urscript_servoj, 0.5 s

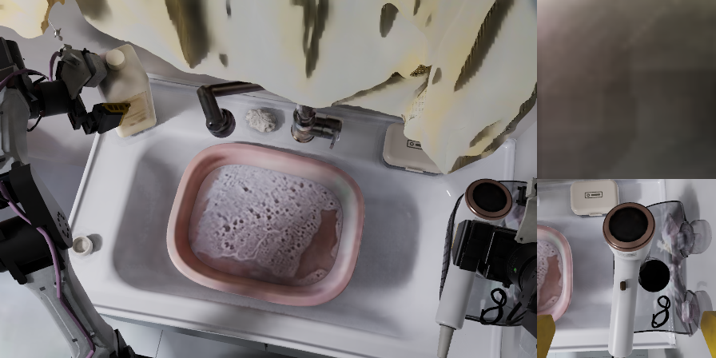R joints -14 77 98 -83 -6 -11, 273 -282 332, 47 -1 -88, -3 -100 0, 94. L joints 32 130 106 -55 62 77, 472 358 154, 55 -70 -46, -78 -62 0, 82. Camera 58 -4 1085, 31 6 -95, 20 -98 0
servoj([-0.2401, 1.3450, 1.7047, -1.4521, -0.0960, -0.1887]) # right
rq_move(0) # right
servoj([0.5640, 2.2640, 1.8465, -0.9567, 1.0831, 1.3481]) # left
rq_move(35) # left

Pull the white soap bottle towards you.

servoj([0.5844, 2.2398, 1.8628, -1.0392, 1.2183, 1.3813]) # left
rq_move(142) # left
